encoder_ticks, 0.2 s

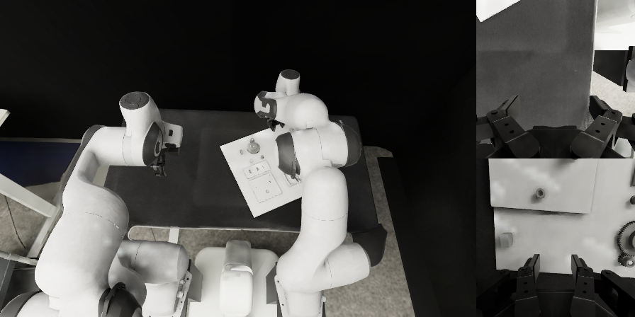R joints 12 38 -7 -98 7 135 106, 664 -189 76, -2 1 -100, -49 87 2, 40. L joints 0 -41 -1 -154 -1 113 45, 329 243 318, 1 0 -100, -100 0 -1, 85. Camera -122 -15 1177, 48 1 -88, 3 -100 1
2179,2481,1966,928,2132,3583,3255,40,2044,1576,2040,294,2040,3338,2555,85

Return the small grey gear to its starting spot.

2277,2442,1960,855,2122,3628,3379,40,2044,1576,2040,294,2040,3338,2555,85
